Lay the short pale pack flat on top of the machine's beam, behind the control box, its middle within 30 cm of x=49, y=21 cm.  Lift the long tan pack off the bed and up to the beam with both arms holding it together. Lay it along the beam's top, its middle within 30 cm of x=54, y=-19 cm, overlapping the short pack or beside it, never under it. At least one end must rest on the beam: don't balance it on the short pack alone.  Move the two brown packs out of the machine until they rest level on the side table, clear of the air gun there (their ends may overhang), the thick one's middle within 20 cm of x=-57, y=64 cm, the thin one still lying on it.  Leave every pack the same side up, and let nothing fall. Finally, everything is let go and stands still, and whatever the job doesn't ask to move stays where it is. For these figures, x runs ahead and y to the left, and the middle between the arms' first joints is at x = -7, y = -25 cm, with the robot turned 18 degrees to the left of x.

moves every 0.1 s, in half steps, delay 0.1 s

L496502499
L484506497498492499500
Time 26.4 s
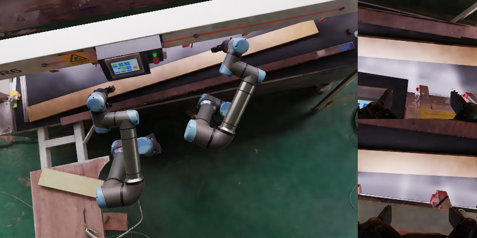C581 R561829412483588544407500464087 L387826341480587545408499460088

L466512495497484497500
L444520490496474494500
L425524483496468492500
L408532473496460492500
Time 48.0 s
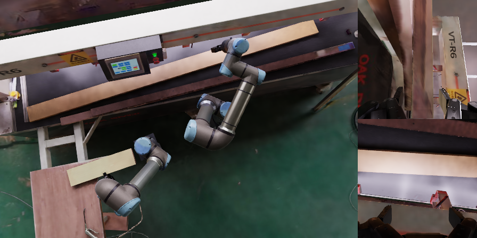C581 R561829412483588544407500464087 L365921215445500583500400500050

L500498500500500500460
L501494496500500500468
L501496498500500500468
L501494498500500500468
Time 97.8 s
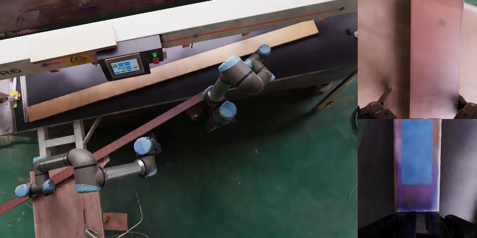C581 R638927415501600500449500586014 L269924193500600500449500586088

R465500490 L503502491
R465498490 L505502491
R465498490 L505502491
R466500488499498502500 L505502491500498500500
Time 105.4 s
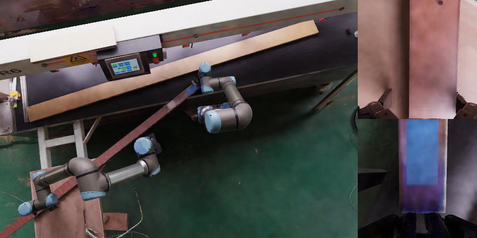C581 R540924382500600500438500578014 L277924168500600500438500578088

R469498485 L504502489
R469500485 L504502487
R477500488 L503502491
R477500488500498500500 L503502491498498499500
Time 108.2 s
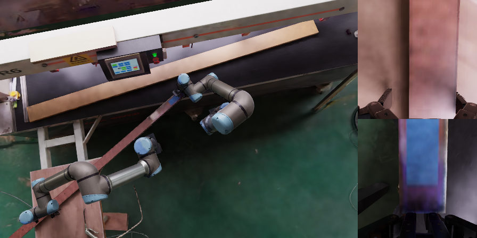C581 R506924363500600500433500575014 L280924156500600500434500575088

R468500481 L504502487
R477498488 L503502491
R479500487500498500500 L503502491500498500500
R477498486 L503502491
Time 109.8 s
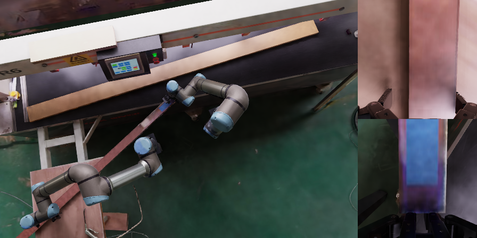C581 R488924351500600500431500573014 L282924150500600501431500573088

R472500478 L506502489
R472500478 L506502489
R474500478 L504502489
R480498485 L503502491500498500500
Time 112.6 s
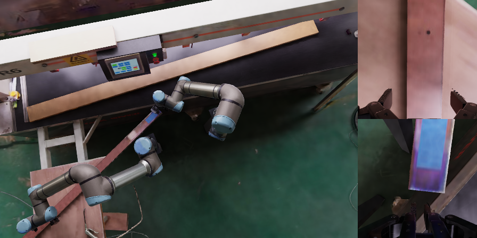C581 R470914334500600500420500560014 L285912148501600500429500571088

R580410531500464500500 L540398556
R585410531499462502500 L543400559
R587412529500462500500 L547406560
R587414529500462500500 L547412560
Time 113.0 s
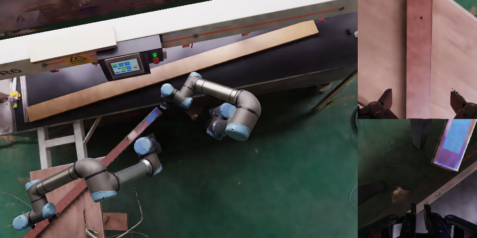C581 R484898339500600500409500541014 L292894159501600500429500571088

R587416529502464501500 L548416563
R585414531501462503500 L550418563
R585418529502464501500 L550424563
R583420528500464500500 L549428561
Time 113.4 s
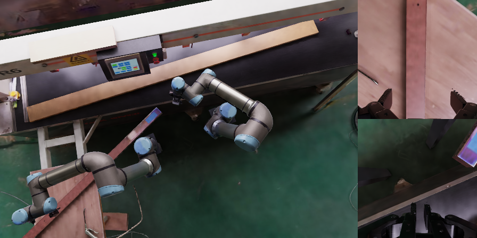C581 R498885344500600500402500521014 L300881168501600500429500571088

R551450517500478500500 L529454539
R521478507500490500500 L513478517
hold
hold
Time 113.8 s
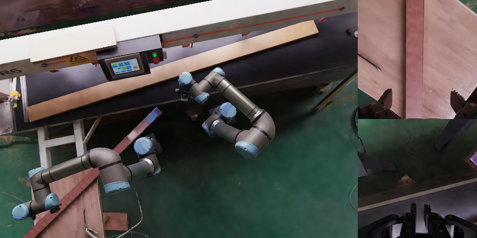C581 R509875347501600500400501505014 L306872176500600500429500571088

hold
hold
R500500506501500503500
R497508520501500504500
R492520544501498509500
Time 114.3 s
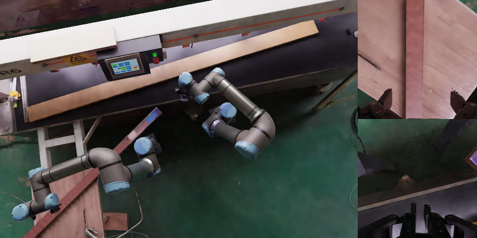C581 R508875348500600500400500505014 L306872176501600500429500570088

R490532566502494511500
R493540589504492514500
R500548608507492517500
R509552623509492518500
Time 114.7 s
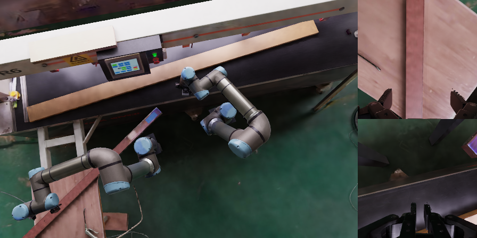C581 R507881361492600502400492502014 L306872176500600500429500570088

R523556637514490520500
R540556644520488517500
R560556647524486517500
R576552644527486513500
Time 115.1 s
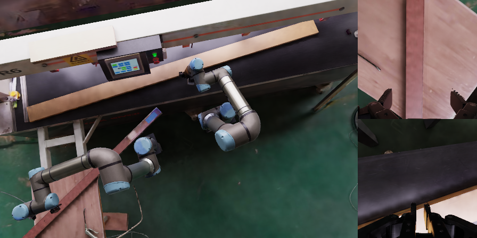C581 R512890386480597511402481494014 L306872176500600500429500570088

R593550637530488510500
R606544624534488505500
R618540612536488500500
R624532595535488495500
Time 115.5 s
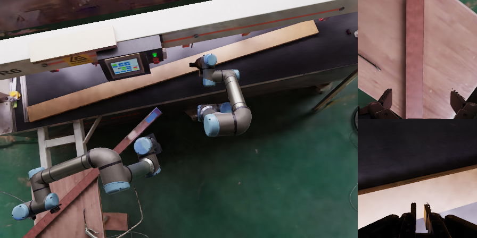C581 R529899411474592529404478482014 L306872176500600500429500570088

R624528578534490493500
R617522561531492489500
R609518547528494486500
R597512533524494485500
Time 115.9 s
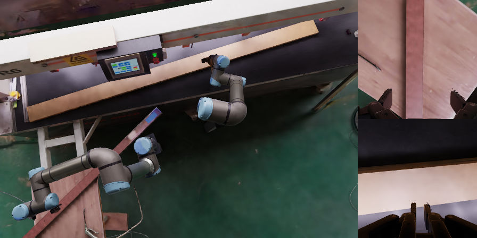C581 R551903425476585546405488472014 L306872176500600500429500570088

R580508521521494488500
R557506513516496491500
R533504507508498494500
R514504503
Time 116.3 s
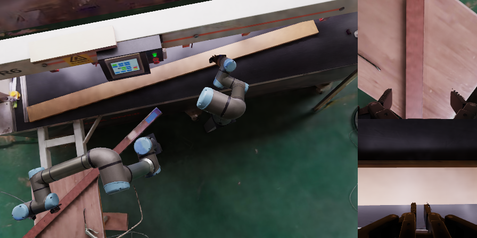C581 R564904429481581556405499469014 L306872176500600500429500570088

R504502499
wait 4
R501500511
R507506547
R510516594
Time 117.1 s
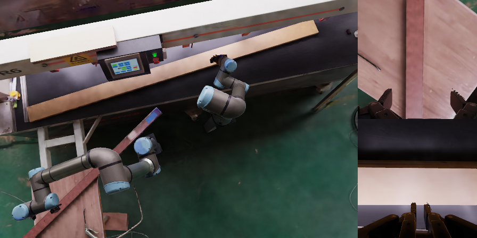C581 R565905430481580556405500469014 L306872176500600500429500570088

R511534630
R504552639
R496562623
R493552584
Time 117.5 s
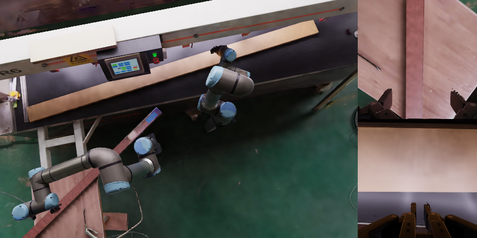C581 R567911453481580556405500469014 L306872176500600500429500570088

R495528539
R499508508
hold
hold
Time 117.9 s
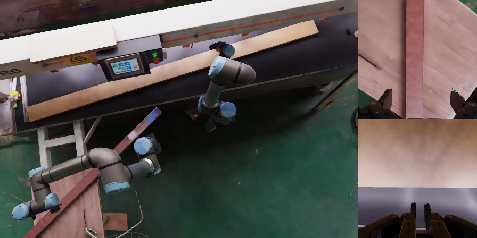C581 R566916460481580556405500469014 L306872176500600500429500570088

hold
R499512504
R497522508
R498524506
R499524504
R499526502
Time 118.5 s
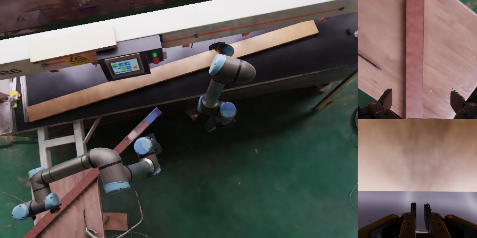C581 R566919461481580556405500469014 L306872176500600500429500570088

R500526500
R501526496
R503528491
R503524492
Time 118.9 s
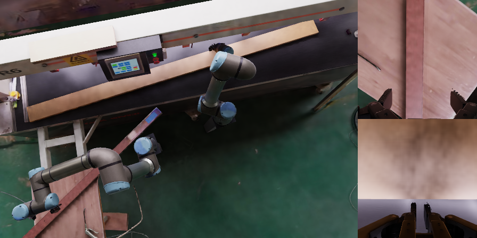C581 R566923461481580556405500469014 L306872176500600500429500570088

R501510490
R501502490
R503500486
R503500491
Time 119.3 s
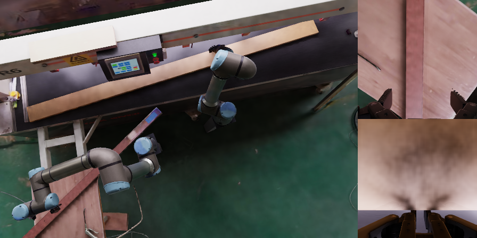C581 R567925459481581556405500469014 L306872176500600500429500570088

R504500489498500499500
R507502485494502498500
R510504476491502497500
R512504470489502496500
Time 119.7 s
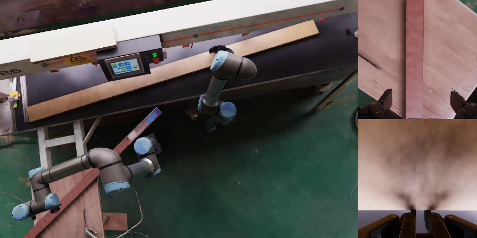C581 R567925457482581555405500469014 L306872176500600500429500570088

R512506466487502496500
R512506464487504496500
R512506464487504496500
R512506464486502497500
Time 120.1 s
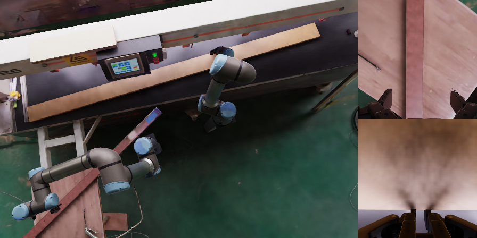C581 R569925452485585550404500470014 L306872176500600500429500570088

R512506464486502497500
R510504470488502498500
R510504470489502496500
R511504468489502496500
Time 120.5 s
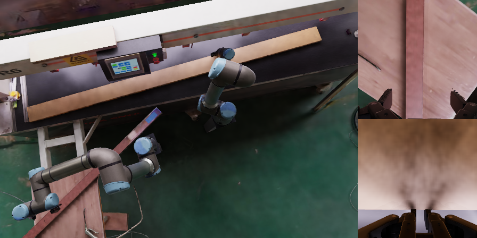C581 R571925446487589544404500472014 L306872176500600500429500570088

R512506464487502496500
R512506464486504497500
R512504464486504497500
R510504472488502498500
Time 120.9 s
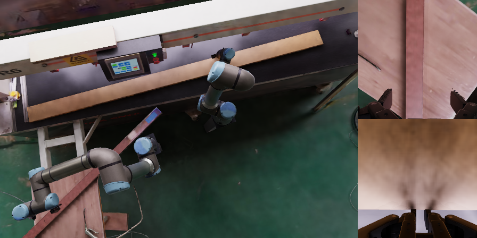C581 R573926441489592537404500473014 L306872176500600500429500570088

R508504471489502496500
R508504471489502496500
R510504463487504496500
R510504463486502497500
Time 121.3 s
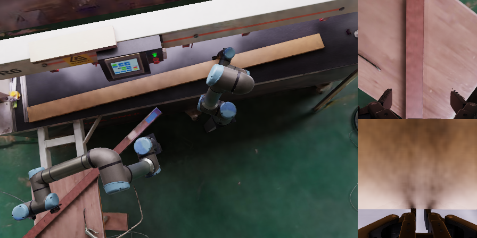C581 R575926436492595531403500474014 L306872176500600500429500570088

R510504463486502497500
R510504470488502498500
R510504472489502496500
R509504467488502498500
